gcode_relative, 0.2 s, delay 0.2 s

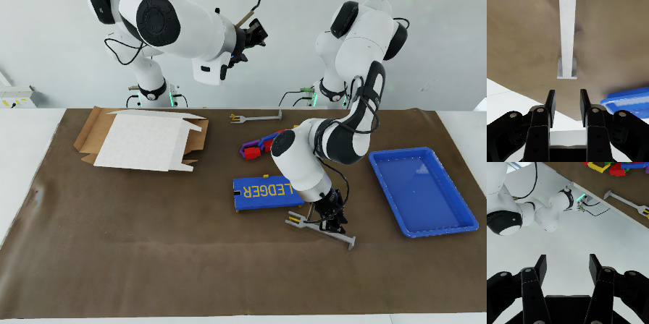R 398 1 453, -67 48 -57, 7 -73 -68, 56. L 720 261 105, 28 58 -77, -91 41 -2, 30. Camera 1041 -46 876, -58 3 -82, 2 100 2

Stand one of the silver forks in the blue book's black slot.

T1 G91 G1 X0.0 Y0.0 Z0.0 A0.0 B0.0 C0.0 S55.9
T2 G91 G1 X0.9 Y1.9 Z-15.7 A0.0 B0.0 C0.0 S30.3
